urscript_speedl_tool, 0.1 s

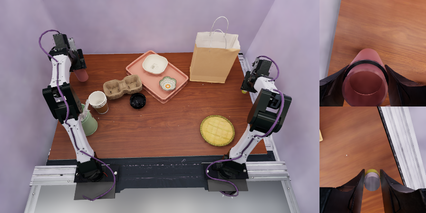R 486 874 610, 20 79 58, 94 1 -34, 25. L -450 812 700, -17 79 59, 96 -1 28, 59. Camera 947, 0 87 49, 100 0 0

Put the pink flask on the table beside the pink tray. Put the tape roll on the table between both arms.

speedl(in_tool([-0.004, 0.001, 0.007, 0.00, 0.00, 0.00]), a=5) # right
rq_move(255) # right
speedl(in_tool([0.003, 0.004, -0.003, 0.00, 0.02, 0.00]), a=5) # left
rq_move(200) # left
